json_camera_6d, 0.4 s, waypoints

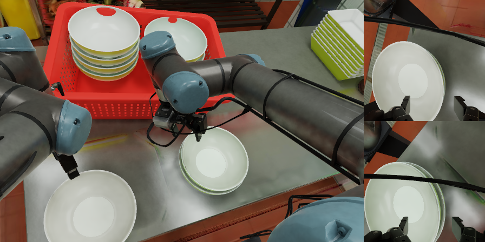R 17 43 751, 23 66 72, -90 -14 41, 68. L -272 110 613, 9 79 60, -63 -43 65, 68. Camera 775, 19 -53 -83
{"right": {"position": [0.017, 0.043, 0.751], "rotation": [-0.376, 0.740, -0.558, -0.899, -0.144, 0.415], "gripper": 0.068}, "left": {"position": [-0.272, 0.110, 0.613], "rotation": [-0.775, 0.434, -0.459, -0.626, -0.427, 0.653], "gripper": 0.068}}

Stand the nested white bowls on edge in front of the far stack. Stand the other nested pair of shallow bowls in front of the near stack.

{"right": {"position": [0.017, 0.044, 0.752], "rotation": [-0.376, 0.740, -0.558, -0.899, -0.144, 0.415], "gripper": 0.068}, "left": {"position": [-0.276, 0.126, 0.632], "rotation": [-0.780, 0.428, -0.457, -0.620, -0.425, 0.659], "gripper": 0.068}}
